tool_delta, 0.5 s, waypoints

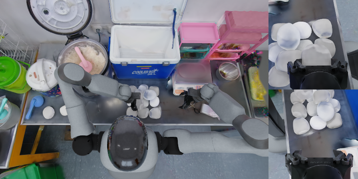R 346 1124 303, -33 94 7, 18 -1 98, 93. L 45 1202 296, 34 94 -3, -9 0 -100, 81. Camera 1308, 1 94 33, 100 -1 0

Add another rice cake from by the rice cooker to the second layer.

R501500500500500500499 L493498523500500500494
